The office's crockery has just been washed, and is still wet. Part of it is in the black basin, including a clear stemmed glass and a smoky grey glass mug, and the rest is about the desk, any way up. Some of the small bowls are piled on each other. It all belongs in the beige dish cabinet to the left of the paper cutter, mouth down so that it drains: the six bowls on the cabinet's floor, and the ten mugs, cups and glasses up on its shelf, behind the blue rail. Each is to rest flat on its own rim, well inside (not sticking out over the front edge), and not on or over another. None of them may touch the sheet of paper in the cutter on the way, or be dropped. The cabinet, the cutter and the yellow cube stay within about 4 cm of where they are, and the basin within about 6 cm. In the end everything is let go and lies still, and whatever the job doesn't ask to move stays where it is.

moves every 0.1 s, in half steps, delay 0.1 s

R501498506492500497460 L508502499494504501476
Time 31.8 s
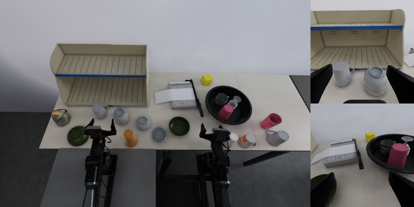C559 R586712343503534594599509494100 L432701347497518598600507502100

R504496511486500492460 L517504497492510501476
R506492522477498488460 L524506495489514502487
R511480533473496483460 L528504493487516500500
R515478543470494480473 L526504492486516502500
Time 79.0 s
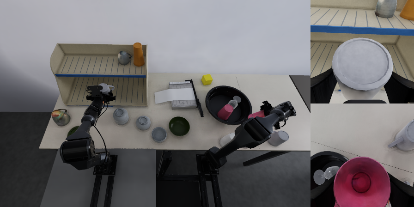C559 R669709359524590537529530409074 L427699395499548588600501501073

R405500497507506525490 L529434524502494497490
R405500497505506526490 L531434525502494497490
R406502500505506526490 L531438528500492497490
R406504500505506526490 L532442531498492496490
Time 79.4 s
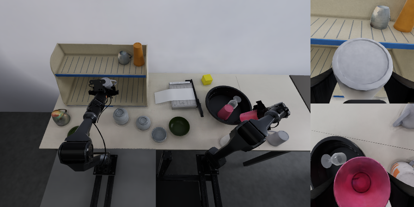C559 R654708358516591539522536409074 L433690398498547588600499503073

R404504501507506525490 L531448538497492498490
R404504501507506525490 L532458544494492501490
R405506504508506526490 L533466549493492502490
R404506506507506528490 L533468549493490502490
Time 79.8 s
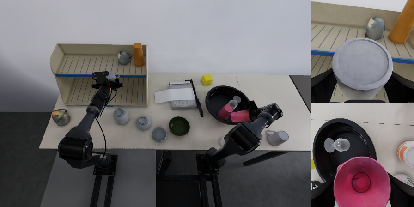C559 R640707357508590542515541410074 L439681404496547588600497506073

R404508509507508528490 L532472551493490502490
R404508511507508528490 L531474553494490501490
R407510515510508527490 L531476555494490501490
R407508518510508527490 L531478555495490504490
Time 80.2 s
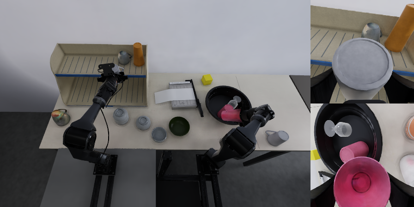C559 R626708359499589546506546411074 L445678413493550586599497510073

R409508519510508527490 L531480555495490504490
R410506521510508527490 L531482555495490504490
R411506519510510527490 L531484553498490503490
R411506519510510527490 L530488550498488503490
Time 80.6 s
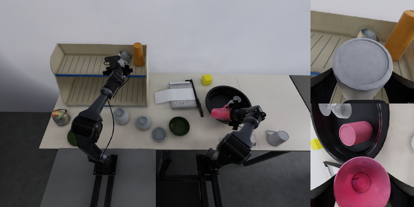C559 R611708361489586550497550413074 L450675422489552585599498514073

R413506517510510527490 L528492546498488503490
R413504517510508527490 L525492543498488503490
R411504516510508527490 L521494538499488504490
R411502516509508529490 L521496533499490504490
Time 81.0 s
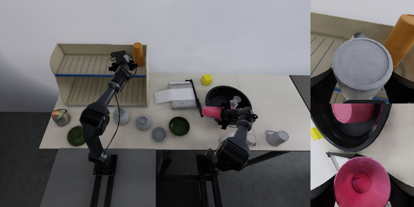C559 R596709363480581555487553416074 L456676431485553583598498519073

R412502515509510529490 L517502527499490504490
R413502513507510530490 L515506523499490504490
R412502512507510530490 L511508518499492504490
R413500510507508530490 L507508515499492504490
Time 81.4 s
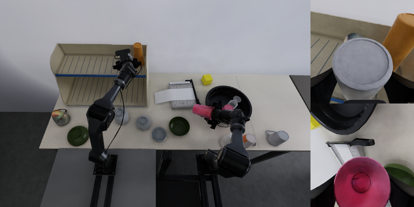C559 R582709365472576559476554419074 L460678435482554582597498522073

R413498510505508531490 L504510511499494504490
R413496510505510531490 L503512510501494506490
R412492507503510532490 L501514506501496506490
R414490506503510532490 L501514506501496506490
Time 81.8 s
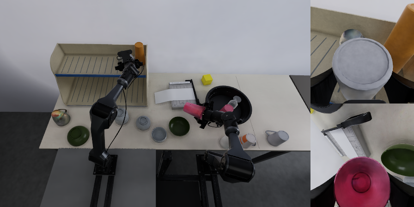C559 R568709366463569563466553422074 L461682438480555581597499525073

R444494506502508524490 L500508503
R449494505502508521490 L502508501
R450494503500506520490 L501506498
R447492501500506520490 L501506498
